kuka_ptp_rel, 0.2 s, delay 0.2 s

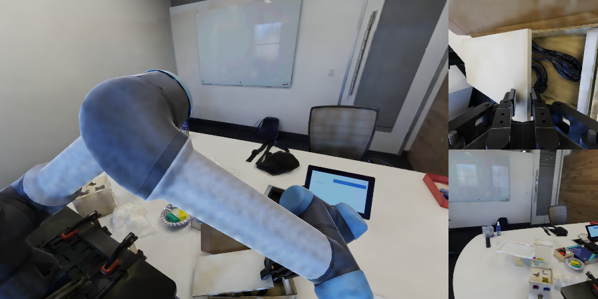R joints -247 -33 70 -91 -93 -94, 504 352 87, -52 -28 -80, 71 38 -59, 18. Camera 541 34 664, -42 78 -46, 88 47 -3

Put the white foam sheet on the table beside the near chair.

PTP_REL {A1 0.02, A2 -1.67, A3 -4.80, A4 8.17, A5 0.00, A6 0.10}
GRIP(0.2)
